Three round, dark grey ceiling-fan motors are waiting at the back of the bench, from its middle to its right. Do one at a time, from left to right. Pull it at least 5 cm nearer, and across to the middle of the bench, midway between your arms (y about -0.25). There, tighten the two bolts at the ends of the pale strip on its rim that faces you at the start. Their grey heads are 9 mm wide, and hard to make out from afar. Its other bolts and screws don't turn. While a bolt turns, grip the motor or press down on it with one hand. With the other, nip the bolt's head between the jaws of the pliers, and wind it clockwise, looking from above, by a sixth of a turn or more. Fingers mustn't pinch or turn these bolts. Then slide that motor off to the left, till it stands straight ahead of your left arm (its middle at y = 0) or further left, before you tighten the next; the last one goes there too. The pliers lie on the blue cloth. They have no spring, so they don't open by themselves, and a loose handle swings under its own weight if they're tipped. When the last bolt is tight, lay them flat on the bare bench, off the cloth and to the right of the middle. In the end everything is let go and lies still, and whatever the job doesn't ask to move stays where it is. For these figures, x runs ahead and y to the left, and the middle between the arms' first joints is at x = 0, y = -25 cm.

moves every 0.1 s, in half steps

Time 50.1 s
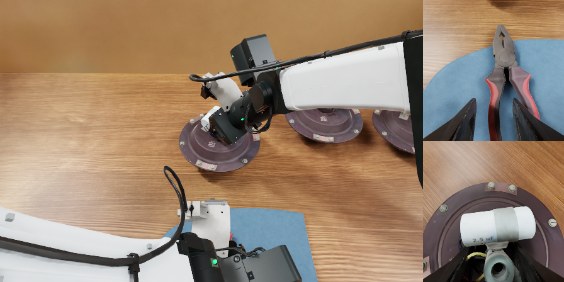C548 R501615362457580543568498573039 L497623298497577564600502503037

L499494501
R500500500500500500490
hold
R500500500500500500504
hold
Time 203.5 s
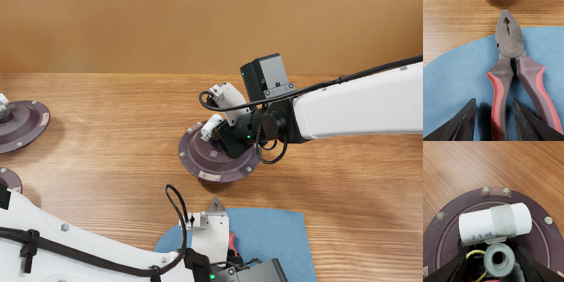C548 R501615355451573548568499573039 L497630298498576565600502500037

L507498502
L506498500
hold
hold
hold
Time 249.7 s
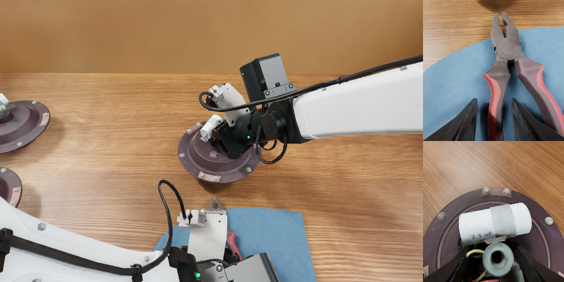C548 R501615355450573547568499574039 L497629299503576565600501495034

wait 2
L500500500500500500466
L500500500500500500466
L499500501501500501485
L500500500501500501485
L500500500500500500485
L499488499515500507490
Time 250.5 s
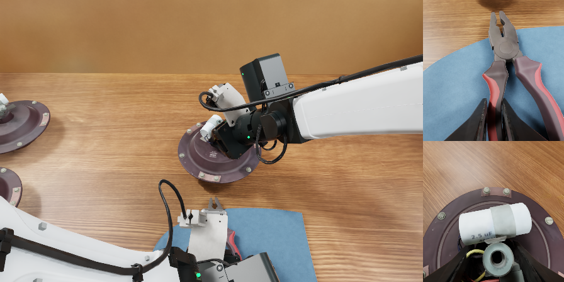C548 R501615355450573547568499574039 L497630299503576565600501495016

L500478497531500515490
L499474499536500518490
L499472501534500515490
L491478505522506515490
L487482507515514516490
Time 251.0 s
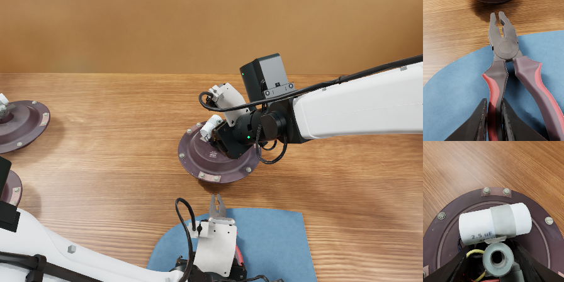C548 R501615355450573547568499574039 L498627298499567574599510493016

L479484509511522520490
L473486509507530524490
L469488508502530528490
L469490508499528528490
L473492507500522523490
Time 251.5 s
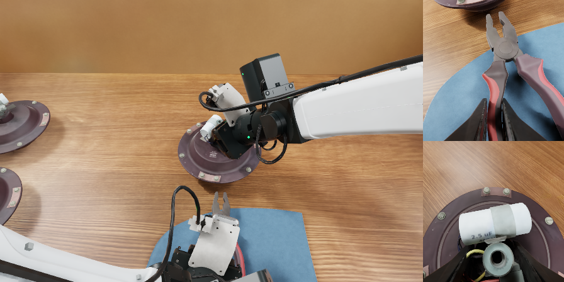C548 R501615355450573547568499574039 L496626299504567574596519477016

L476496504501518518490
L480498502503512514490
L479500501503508511490
L479500498503504509490
L479500498501502507490
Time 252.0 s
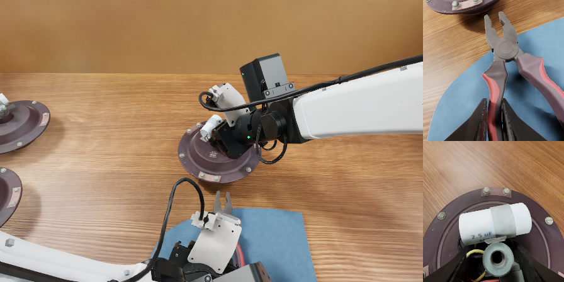C548 R501615355450573547568499574039 L496625300506567574593523472016

L479500498501502507490
L483500500503502506490
L486502500
L490504501
L491502503
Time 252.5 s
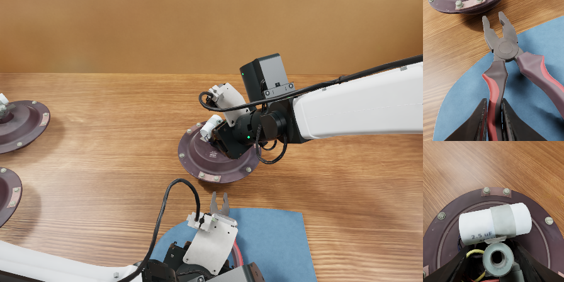C548 R501615355450573547568499574039 L494625300506567574593523471016

L493502501
L493502501
L493502501
L493502501
L496502501
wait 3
L501494504499502476490
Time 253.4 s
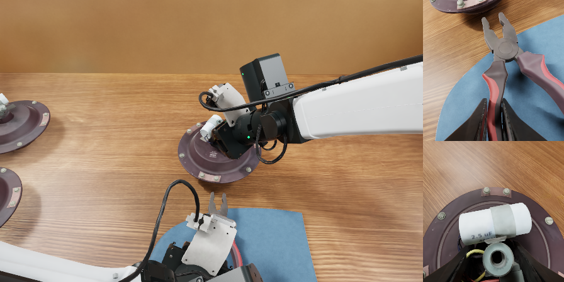C548 R501615355450573547568499574039 L493625300506567574593523471016

L504486507500506450490
L507470507498508449490
L527448505497510450490
L549442502498510458490
L555446502499508465490
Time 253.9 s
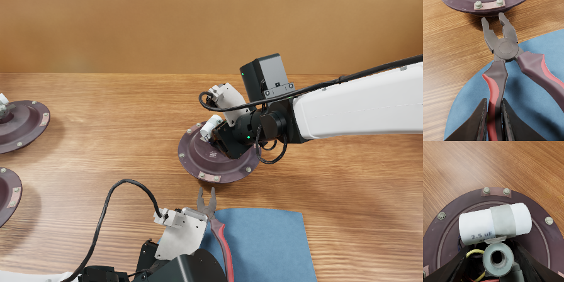C548 R501615355450573547568499574039 L488624301518564574595509469016

L550454500500506475490
L547452499500502477490
L545442501502500479490
L551430504505498476490
L554418510508492473490
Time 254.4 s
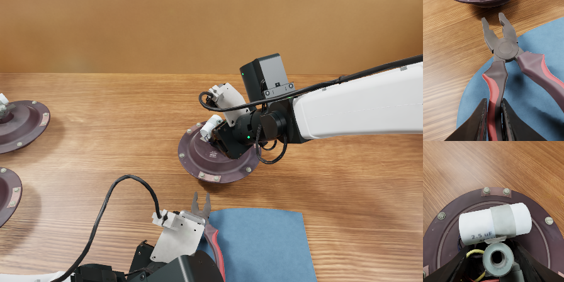C548 R501615355450573547568499574039 L485624299513568572593516468016

L552416514509488472490
L544430516512484472490
L538444516513482471490
L538460516516484471490
L539474515516486471490
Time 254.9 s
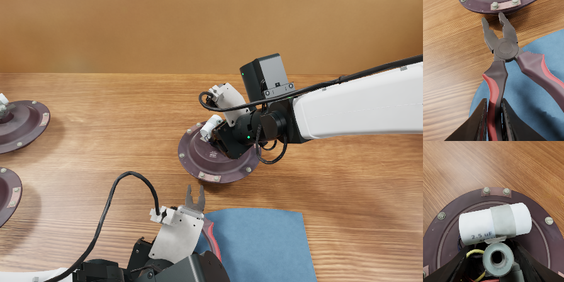C548 R501615355450573547568499574039 L484621301507565576595520475016

L539482512515490472490
L534488506513492476490
L531486503509494478490
L531480503506496477490
L534474503505496476490
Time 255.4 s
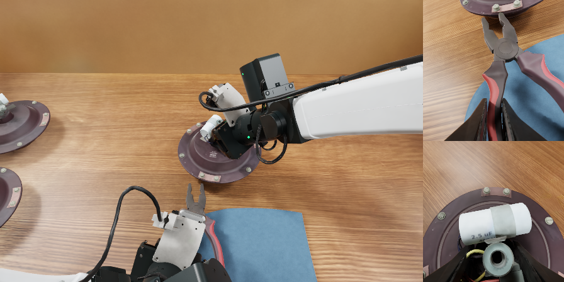C548 R501615355450573547568499574039 L484623302505561579595521478016

L535474502505496476490
L537474504505496476490
L537474504503496475490
L534476503503498477490
L528478503502498482490
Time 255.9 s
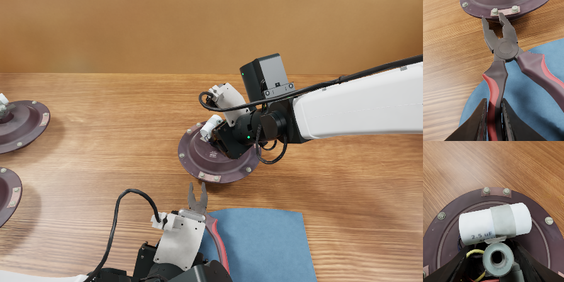C548 R501615355450573547568499574039 L486622302508560580597516479016

L524480505503500486490
L518484505502500490490
L511488503
L506492500
L503496500
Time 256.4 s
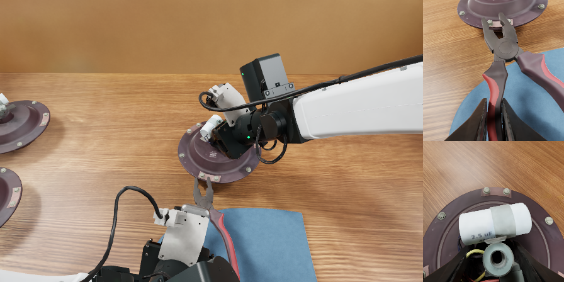C548 R501615355450573547568499574039 L489620302511558581597510480016

hold
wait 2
L499506504
L498508507
L498514516500504503490
L491524522500504506490
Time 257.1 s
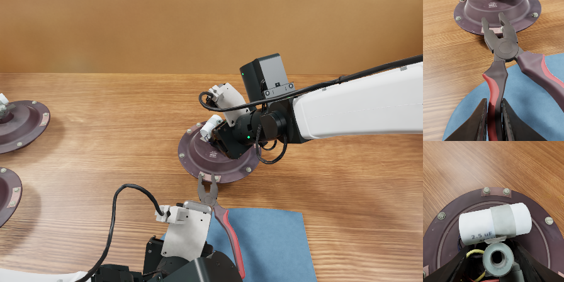C548 R501615355450573547568499574039 L491618304514556582598505479016

L481534521497504511490
L472544511495506518490
L470542501494506517490
L473538495494506517490
L476534492494504514490
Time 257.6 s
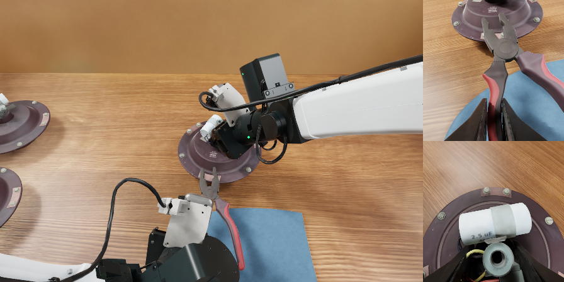C548 R501615355450573547568499574039 L491619307515555582597507478016

L476532492493502513490
L476530492494502511490
L476530492494500511490
L480526494496500510490
L489514497497500506490
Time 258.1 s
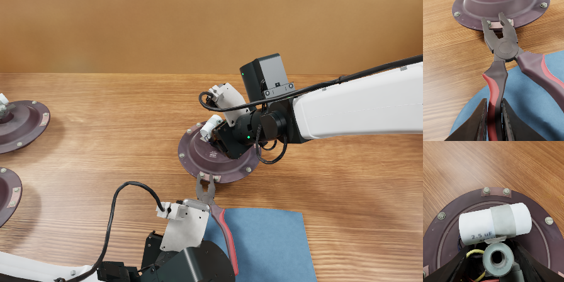C548 R501615355450573547568499574039 L489623306513558581597511477016

L494506500
hold
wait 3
L499500501
L499502504
L497504508
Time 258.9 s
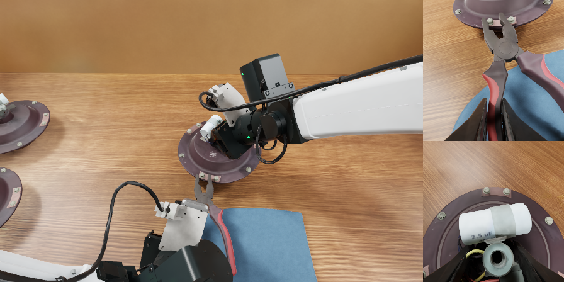C548 R501615355450573547568499574039 L488623307512558581597511477016

L496506510
L497506508
L497506506
L500504503
hold
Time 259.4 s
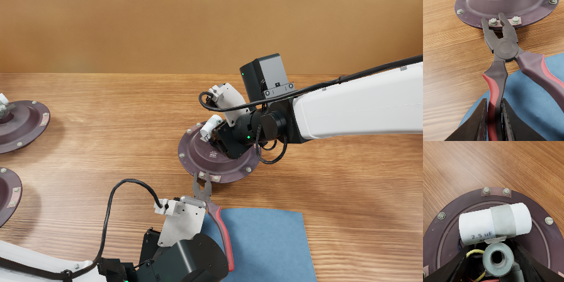C548 R501615355450573547568499574039 L487624309512558581597511478016

hold
hold
hold
L501500499500500497521
L501500499500500497521
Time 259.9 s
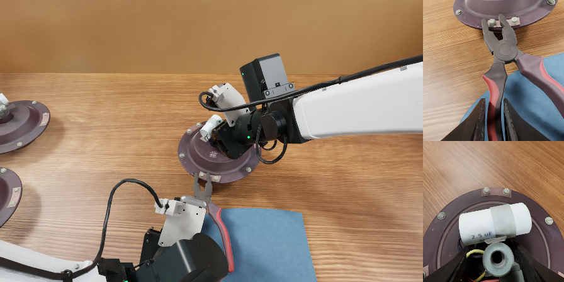C548 R501615355450573547568499574039 L488624309513557581597510477026

L500502500499500499517
L497506497
L497504497
L497504497
L499504496
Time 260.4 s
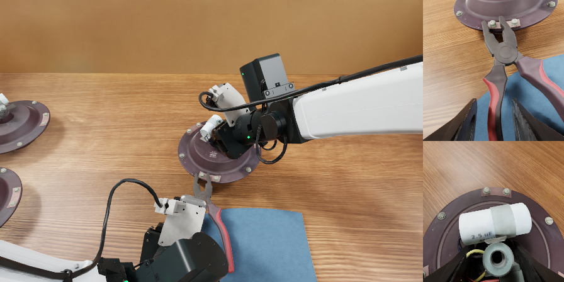C548 R501615355450573547568499574039 L488624309513557581597510477035

L500494497499500501510
L501486499500500500510
L508460503501500496507
L514440506502500493500
L524434510503496489500
